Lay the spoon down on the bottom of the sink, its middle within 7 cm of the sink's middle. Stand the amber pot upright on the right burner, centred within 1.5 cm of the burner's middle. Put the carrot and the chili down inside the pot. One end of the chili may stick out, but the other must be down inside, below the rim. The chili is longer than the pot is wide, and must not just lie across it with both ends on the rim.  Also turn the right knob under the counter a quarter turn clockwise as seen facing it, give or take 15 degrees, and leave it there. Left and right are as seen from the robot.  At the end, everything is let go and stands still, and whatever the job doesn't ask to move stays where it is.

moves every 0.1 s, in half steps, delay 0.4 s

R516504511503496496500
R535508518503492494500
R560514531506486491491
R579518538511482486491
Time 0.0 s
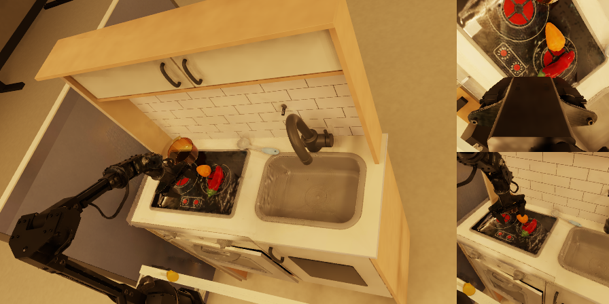C548 R387665360504599516418513444049

R598522546511478482487
R605522551510474479491
R610524554510476477487
R609526552510476477491
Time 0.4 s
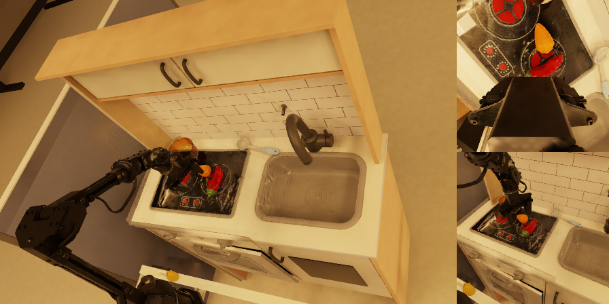C548 R395667365508597521427520435041

R594532543507478481490
R583534537507482483494
R553534522504490491500
R531534508501498496500
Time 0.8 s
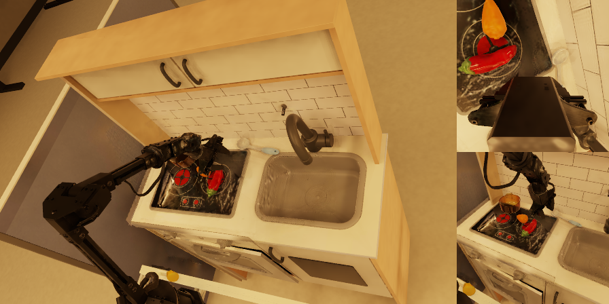C548 R414670377517593532448536423025

R514522500
R506508499
R505502497
R505500497
